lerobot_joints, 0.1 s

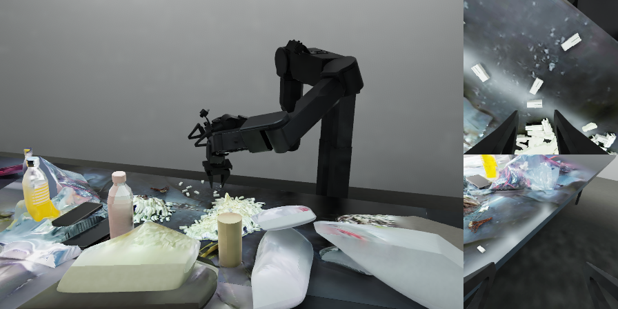R joints 3 6 -1 -112 -5 -1 43, 437 -236 126, 92 -2 -39, -1 -100 2, 99. L joints 67 -25 -94 76 57 -38 -60, 441 71 46, -1 -13 -99, -100 10 0, 39. Camera 1005 1739 811, -33 -88 -34, -94 35 0
{"right_j1.pos": 2.8, "right_j2.pos": 5.6, "right_j3.pos": -1.1, "right_j4.pos": -112.3, "right_j5.pos": -4.6, "right_j6.pos": -0.8, "right_j7.pos": 42.6, "right_grip.pos": 99, "left_j1.pos": 66.6, "left_j2.pos": -24.6, "left_j3.pos": -93.8, "left_j4.pos": 75.5, "left_j5.pos": 57.5, "left_j6.pos": -38.0, "left_j7.pos": -59.6, "left_grip.pos": 39}

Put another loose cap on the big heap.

{"right_j1.pos": 2.8, "right_j2.pos": 5.4, "right_j3.pos": -0.9, "right_j4.pos": -112.2, "right_j5.pos": -4.3, "right_j6.pos": -0.9, "right_j7.pos": 42.5, "right_grip.pos": 99, "left_j1.pos": 64.4, "left_j2.pos": -24.0, "left_j3.pos": -94.1, "left_j4.pos": 72.5, "left_j5.pos": 54.8, "left_j6.pos": -37.9, "left_j7.pos": -56.7, "left_grip.pos": 39}
